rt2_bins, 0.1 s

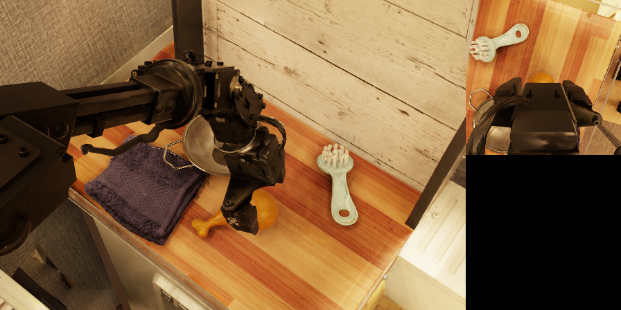R 289 -12 47, 8 -25 -97, -96 -29 -1, 56. Camera 35 -183 582, 43 35 -83, 62 -78 0

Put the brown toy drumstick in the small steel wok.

0 128 128 125 128 128 128 0
